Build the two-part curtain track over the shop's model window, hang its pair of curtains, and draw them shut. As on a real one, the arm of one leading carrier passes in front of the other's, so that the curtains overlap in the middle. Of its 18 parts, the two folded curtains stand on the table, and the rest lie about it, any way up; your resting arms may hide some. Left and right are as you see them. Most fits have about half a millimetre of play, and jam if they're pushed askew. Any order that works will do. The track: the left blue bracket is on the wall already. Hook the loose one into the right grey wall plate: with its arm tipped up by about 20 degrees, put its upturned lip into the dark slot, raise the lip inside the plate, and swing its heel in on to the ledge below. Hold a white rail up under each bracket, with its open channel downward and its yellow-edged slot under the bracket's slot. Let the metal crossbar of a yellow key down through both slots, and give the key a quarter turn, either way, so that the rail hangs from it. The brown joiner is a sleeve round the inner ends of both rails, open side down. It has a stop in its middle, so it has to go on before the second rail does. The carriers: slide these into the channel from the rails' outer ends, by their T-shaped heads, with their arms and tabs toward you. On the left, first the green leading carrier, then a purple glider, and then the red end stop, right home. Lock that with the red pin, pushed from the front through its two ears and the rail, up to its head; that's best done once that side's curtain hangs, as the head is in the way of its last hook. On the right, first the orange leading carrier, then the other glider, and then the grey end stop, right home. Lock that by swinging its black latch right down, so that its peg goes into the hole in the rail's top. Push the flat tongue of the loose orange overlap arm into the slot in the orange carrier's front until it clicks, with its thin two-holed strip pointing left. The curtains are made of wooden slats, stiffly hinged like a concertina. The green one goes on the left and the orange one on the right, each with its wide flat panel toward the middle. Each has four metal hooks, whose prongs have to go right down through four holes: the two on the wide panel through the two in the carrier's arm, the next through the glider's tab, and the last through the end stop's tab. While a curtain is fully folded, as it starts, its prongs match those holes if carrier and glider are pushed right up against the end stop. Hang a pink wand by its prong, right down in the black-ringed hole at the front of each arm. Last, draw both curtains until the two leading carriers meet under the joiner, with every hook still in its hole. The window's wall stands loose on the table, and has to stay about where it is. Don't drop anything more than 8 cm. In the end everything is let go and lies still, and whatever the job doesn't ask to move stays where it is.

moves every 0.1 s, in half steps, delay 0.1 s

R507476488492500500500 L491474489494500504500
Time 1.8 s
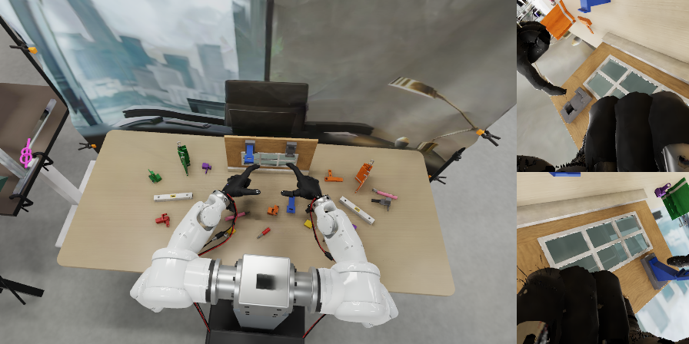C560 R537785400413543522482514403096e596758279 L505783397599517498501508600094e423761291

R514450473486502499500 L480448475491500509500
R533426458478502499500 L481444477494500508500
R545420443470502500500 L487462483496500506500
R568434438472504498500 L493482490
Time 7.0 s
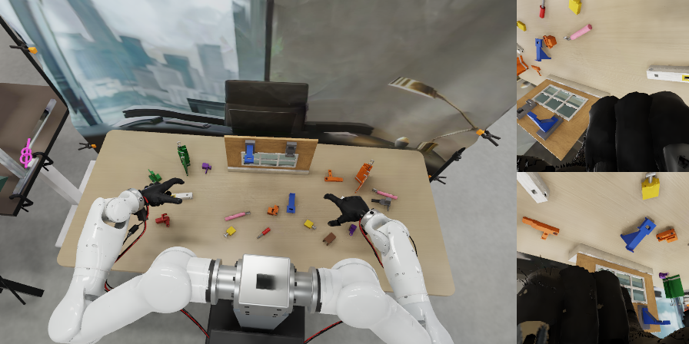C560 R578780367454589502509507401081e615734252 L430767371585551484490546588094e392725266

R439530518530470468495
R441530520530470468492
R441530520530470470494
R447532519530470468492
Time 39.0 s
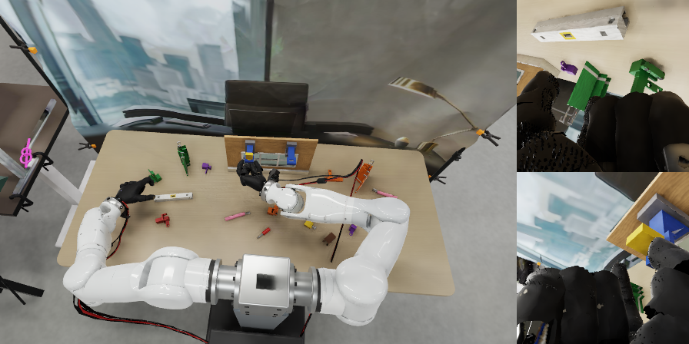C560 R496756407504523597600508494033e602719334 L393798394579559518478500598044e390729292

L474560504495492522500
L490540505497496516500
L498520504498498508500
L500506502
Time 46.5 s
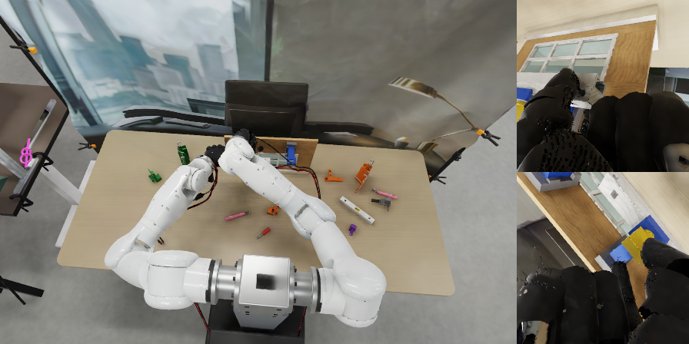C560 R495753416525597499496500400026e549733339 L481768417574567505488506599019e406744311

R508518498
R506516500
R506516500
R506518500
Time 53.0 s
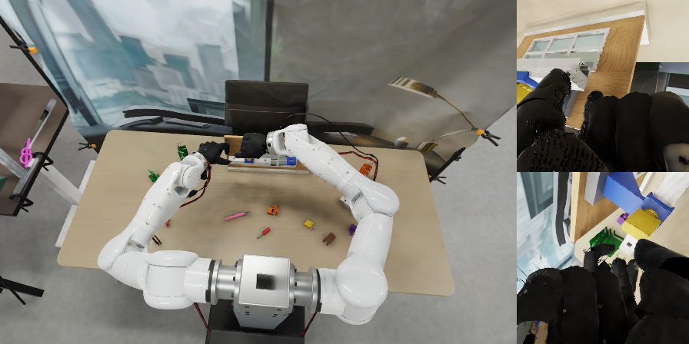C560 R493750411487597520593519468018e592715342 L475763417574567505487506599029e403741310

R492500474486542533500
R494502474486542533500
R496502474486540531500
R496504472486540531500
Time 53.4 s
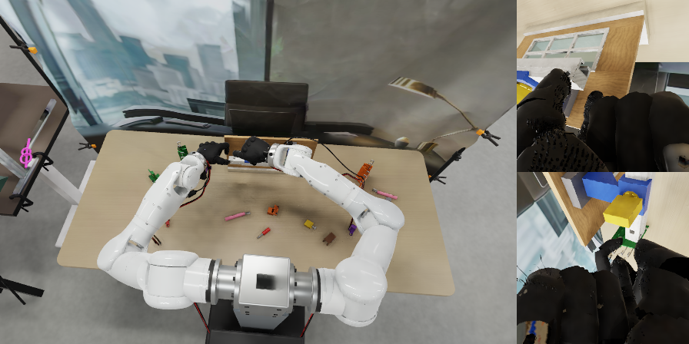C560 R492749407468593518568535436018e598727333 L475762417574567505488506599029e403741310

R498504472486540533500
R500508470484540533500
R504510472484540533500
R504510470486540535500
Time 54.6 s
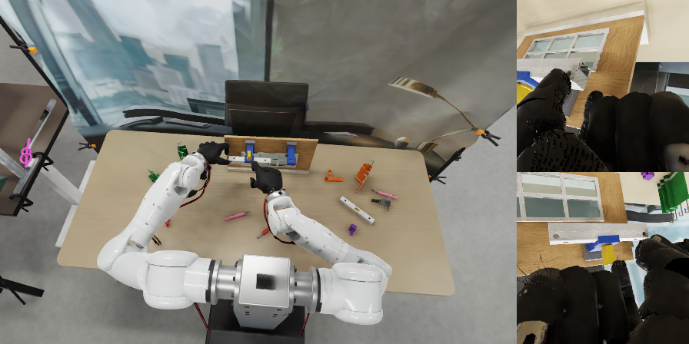C560 R503756390430560539467522408025e595756296 L475762416574567505488506599029e403741310

R593566450483520525505
R601568452487506515500
R609568455490492501505e570450398
R610566457493482490500e581430421
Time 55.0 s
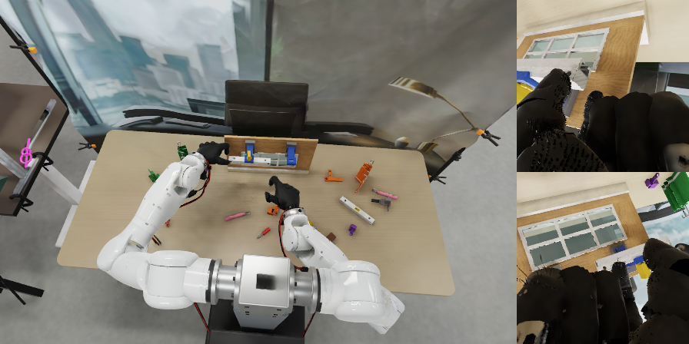C560 R518767381425553538460509409029e601755276 L475762416574567505488506599029e403741310

R610564463497470482505
R608564465498462474500
R601556474502458466505
R587550477502458464500
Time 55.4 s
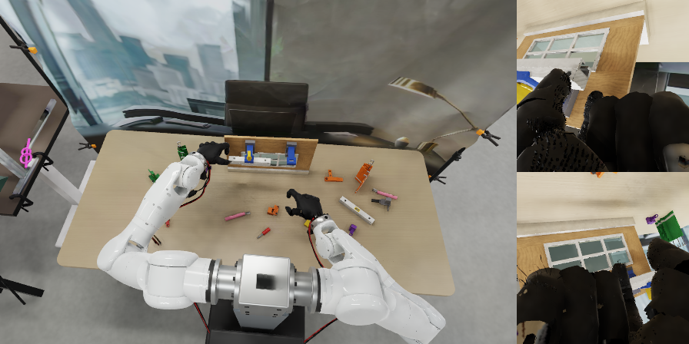C560 R537779373425563519485511402034e617738268 L475762416574567505488506599029e403741310

R575540483502458466500
R569536486504458466500
R564530490506458464500
R555528489504458464500
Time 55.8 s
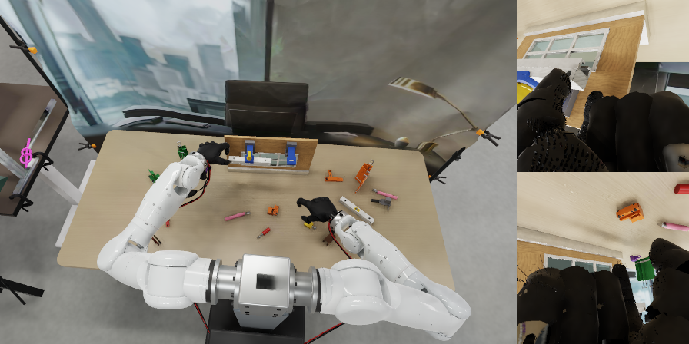C560 R551787368439580498520513403036e627725273 L475762416574567505488506599029e403741310

R550526491504458464505
R546524493506460466505
R546522491506460466500
R545522489506460466500
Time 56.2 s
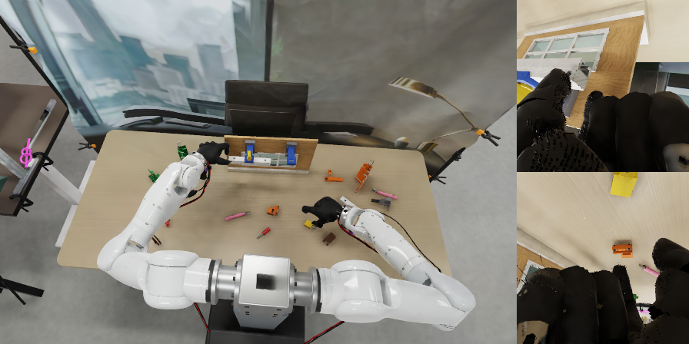C560 R561794365468593484555505417040e629721278 L475762416574567505488506599029e403741310

R565534482505476478500
R584546471504492492500
R590556456
R581554451
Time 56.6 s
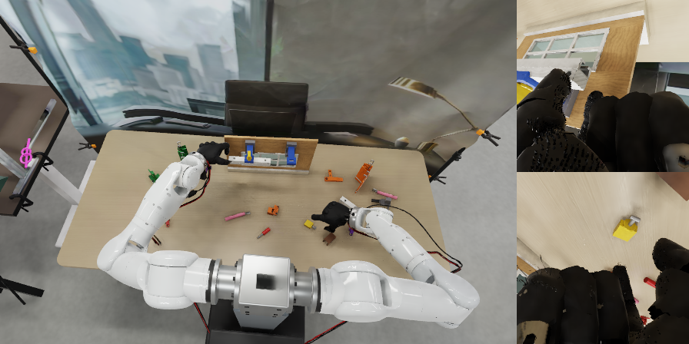C560 R573800361479596485565502424040e630718278 L475762416574567505488506599029e403741310

R556538461
R538526468
R517512483
R507506492
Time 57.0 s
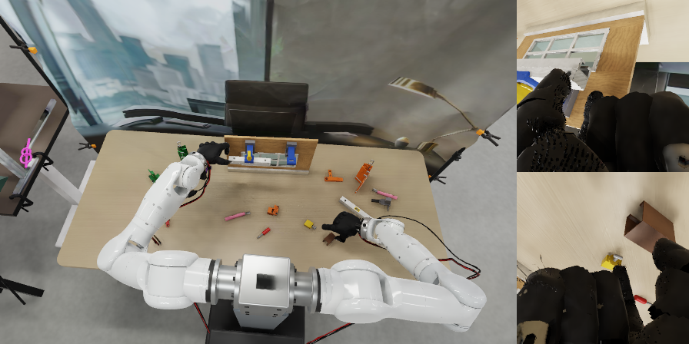C560 R583806354479596484565501424040e631714277 L475762416574567505488506599029e403741310

hold
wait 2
R498518496
R496532494
R494534492498500500500
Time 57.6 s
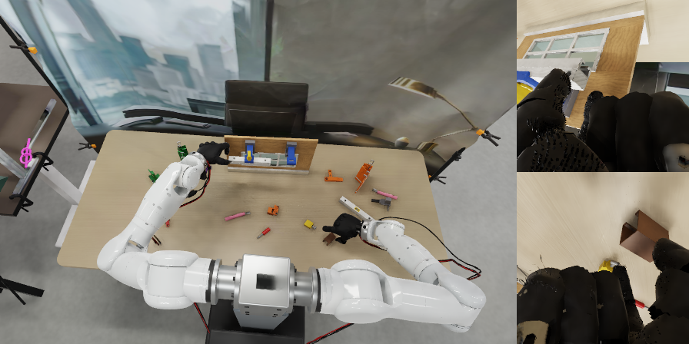C560 R583809353480597484565501424040e631715276 L475762416574567505488506599029e403741310

R494524496
R494520498
R498512498
R498510498
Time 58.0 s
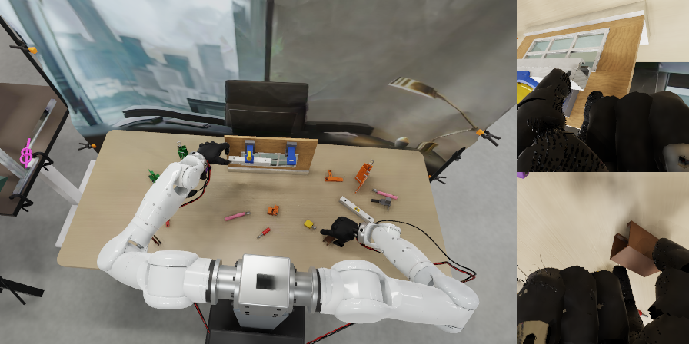C560 R582814352480597483565500424040e629719276 L475762416574567505488506599029e403741310

R498512500
R496516498
R496514498
R498512498
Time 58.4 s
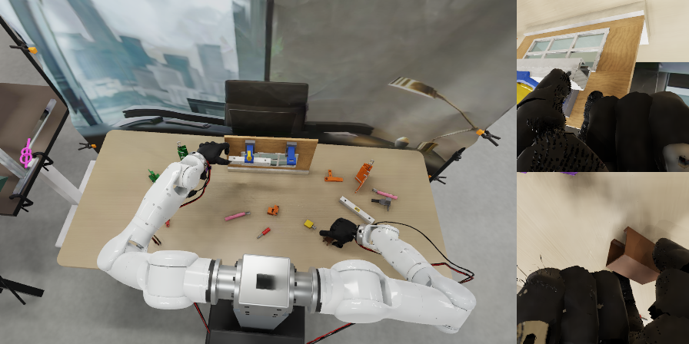C560 R582816351480597483565500424040e629721276 L475762416574567505488506599029e403741310

R500506500500500500460
R500502502500500500460
R500502502500500498480
R500502500500500500480
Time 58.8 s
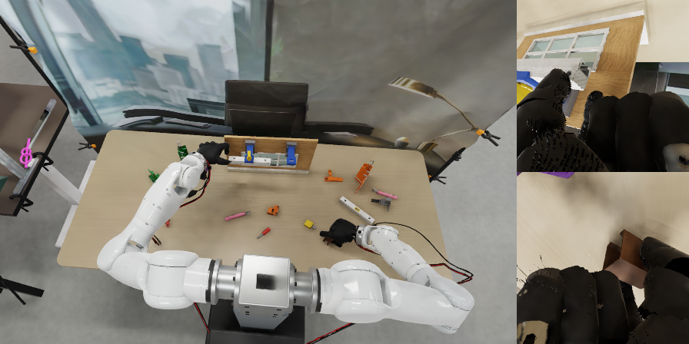C560 R582817351480597483565500424024e628722276 L475762416574567505488506599029e403741310

R500502500500500500480
hold
hold
hold
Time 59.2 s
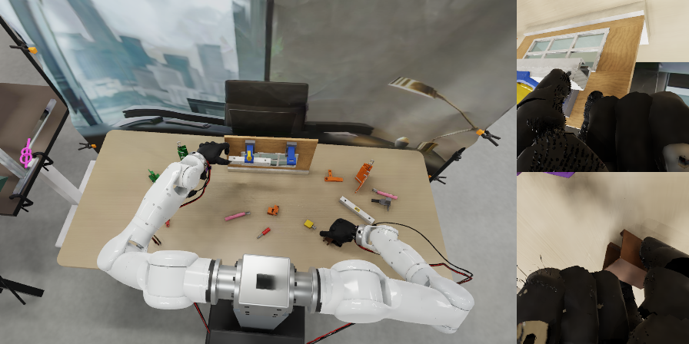C560 R581817351480597483565500424024e628721276 L475762416574567505488506599029e403741309

hold
R500474500 L513488481506500492500
R500448500 L528478460511500485500
R490426503488502497490 L545476443517502477513
R480420501471506492490 L554474437520502473513
R469416510469506492490 L559480442518502471523
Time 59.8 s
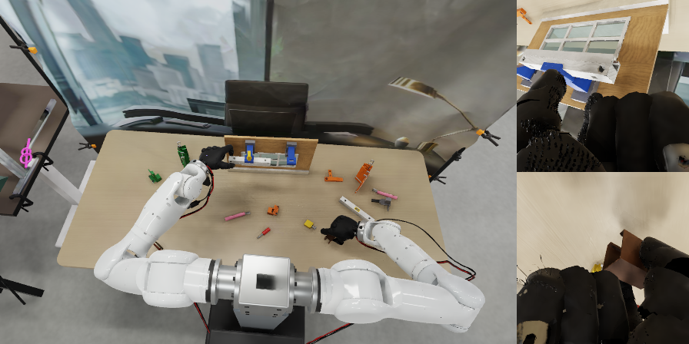C560 R580808350481595475563492422024e631715277 L481757409581557512488497599038e402743302

R465422520473506492490 L559484452518502471518
R464426526477506491490 L558492466518502471524
R462426532480506493490 L560498472518502471518
R460426540482506493490 L561506486518502471524
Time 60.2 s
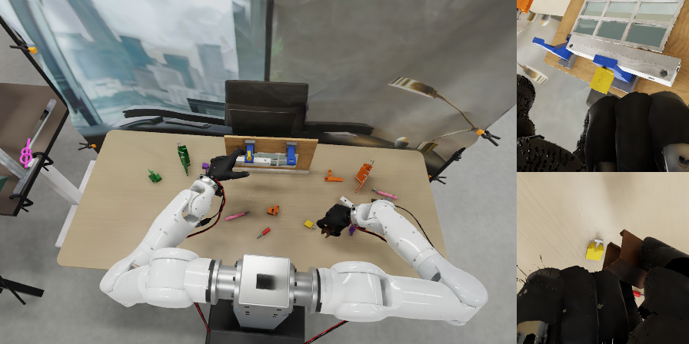C560 R574794353486588455556470423024e631714281 L493753401591536519487484598069e407750294

R457424545484506493490 L562512494518502471518
R447416555483508491490 L561520508518502473510
R442410566483510491490 L561522516518502473500
R437408576490512493490 L547522519513500479500
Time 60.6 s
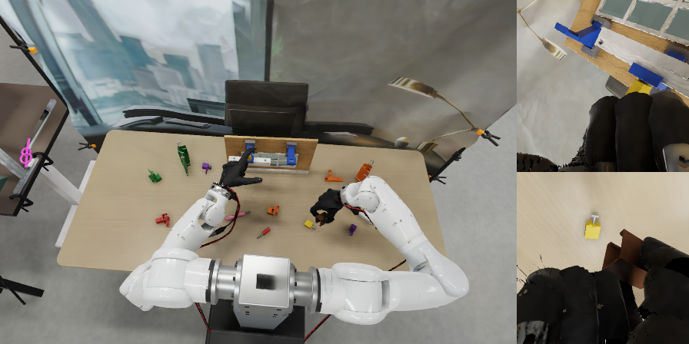C560 R566779360489580441548453426024e626722292 L504754401597514521483472594092e418758293

R437408580493512490490 L535520518507500486500
R435414582495510490490 L519510511504500492500
R433418586498512492490 L508504504
R433426590504514494490e448462601
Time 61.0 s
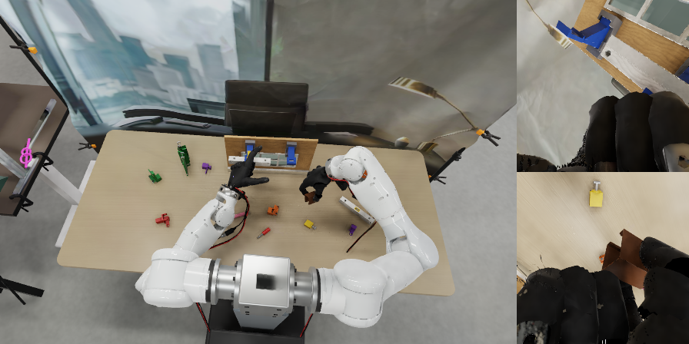C560 R554763375489577437537444426024e616727314 L510757403597504522481469593092e427762296

R433432592508514494490e451448591
R438446596513516491490
R432454596519518491490
R432480594532522496490
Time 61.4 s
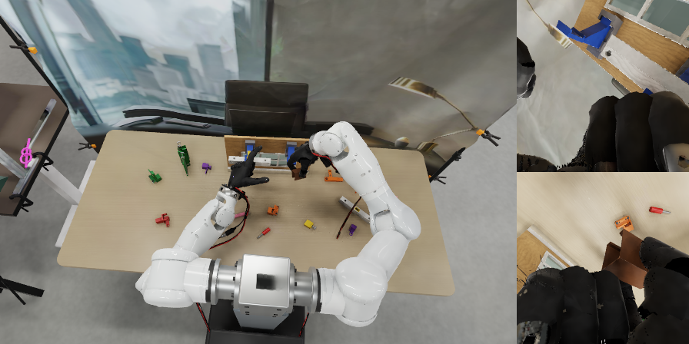C560 R541751394487581443525447419024e605721331 L510757404598504522481469593092e427762296

R432502592540524498490e471492524
R448540567542524501490e494518496
R459560547546522503490
R477580519540520504490
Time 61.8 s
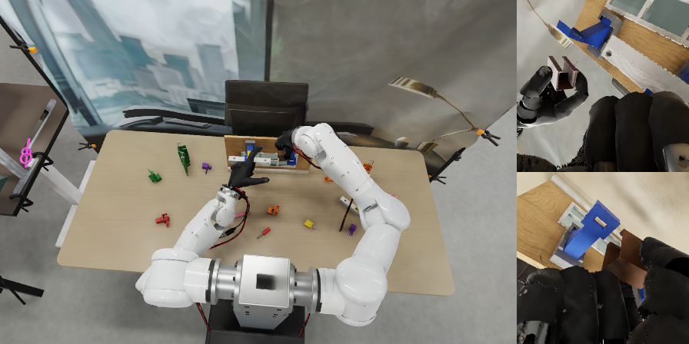C560 R529755414478595479505479402024e600723334 L510757403598504522481469593092e427762296

R482584505534516506490
R492568494524510505490
R497550490514506503490
R500522496506502502490
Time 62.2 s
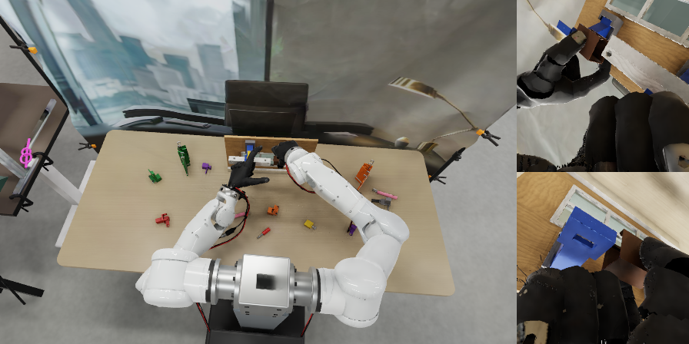C560 R526767415474597500496499400024e602731327 L510757403598504522481469593092e427762296

R500510498
hold
hold
R496500500500500502490
R490502501498502504490
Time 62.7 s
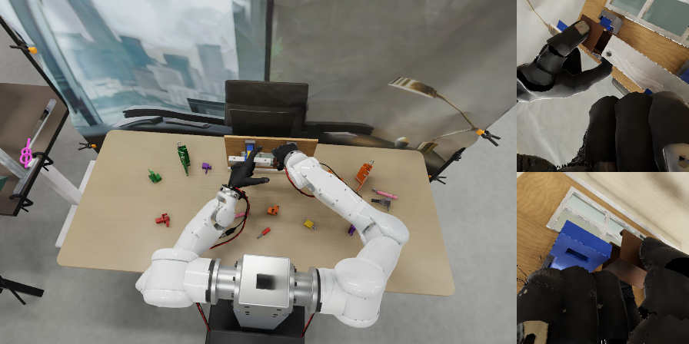C560 R526769414474597500496499400024e602732326 L510757403598504522481469593092e427762296

R488502501
R490500501
R492498500
R492500500
